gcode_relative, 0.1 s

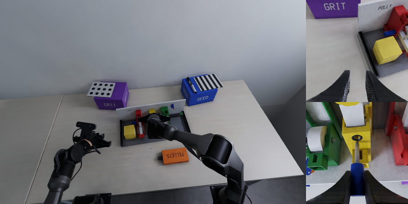R 389 8 150, 71 -3 -70, 5 100 1, 16. L 264 272 204, 68 -15 -71, -22 -98 0, 21. Camera -77 17 874, 62 -1 -79, -6 -100 -3

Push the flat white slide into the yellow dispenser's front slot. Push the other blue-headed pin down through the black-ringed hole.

T1 G91 G1 X-0.7 Y0.1 Z1.7 A0.0 B0.7 C0.2 S0.0
T2 G91 G1 X-0.2 Y-0.2 Z-0.4 A0.0 B0.0 C0.0 S22.7
